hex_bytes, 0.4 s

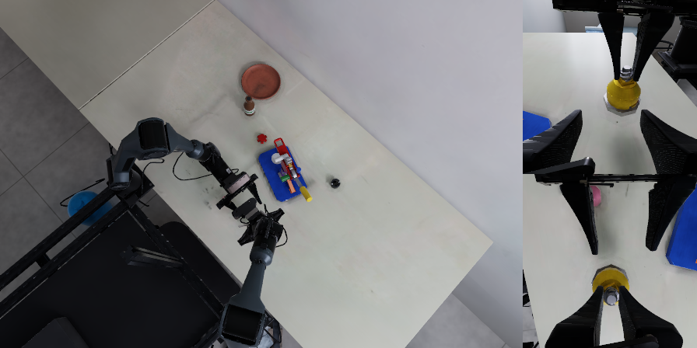R -14 1233 175, -14 97 20, 80 -1 60, 18. L -40 1261 237, 60 35 -71, -76 -1 -65, 68. Camera 1337, 0 96 27, 100 0 0

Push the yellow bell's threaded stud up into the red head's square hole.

88D8D378D8BA7FB529FAF7FC802801800800800530
